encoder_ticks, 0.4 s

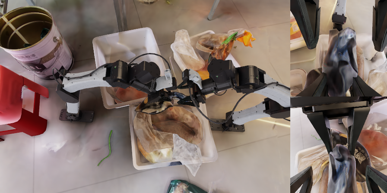R joints 83 75 98 -60 -10 5, 13 -103 379, -8 81 -59, 98 -3 -18, 73. L joints -87 109 128 -57 5 -5, 15 -58 352, -4 -79 -61, -99 -4 12, 32. Camera -282 28 1020, 39 2 -92, 6 -100 1
2991,2902,3168,1366,1929,2105,73,1062,3292,3510,1396,2102,1993,32

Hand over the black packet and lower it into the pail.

2993,2907,3161,1362,1939,2104,74,1061,3290,3526,1404,2099,1995,0
